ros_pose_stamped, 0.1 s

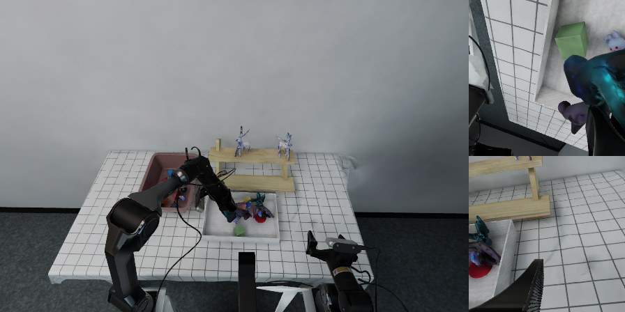R 169 -307 148, 92 -5 -38, -10 -99 -11, 100. L 288 8 144, -22 -51 -83, 95 7 -29, 11. Camera -103 14 882, 66 -2 -76, -2 -100 1
right_pose: {position: {x: 0.1692, y: -0.3072, z: 0.1478}, orientation: {x: -0.828, y: 0.071, z: -0.555, w: 0.020}}
right_gripper: {position: 0.0998}
left_pose: {position: {x: 0.2876, y: 0.0084, z: 0.1437}, orientation: {x: 0.623, y: 0.727, z: -0.275, w: 0.086}}
left_gripper: {position: 0.0111}

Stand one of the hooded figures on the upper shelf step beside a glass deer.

right_pose: {position: {x: 0.1692, y: -0.3074, z: 0.1477}, orientation: {x: -0.828, y: 0.071, z: -0.555, w: 0.020}}
left_pose: {position: {x: 0.2864, y: 0.0102, z: 0.1552}, orientation: {x: 0.624, y: 0.726, z: -0.275, w: 0.090}}
left_gripper: {position: 0.0000}
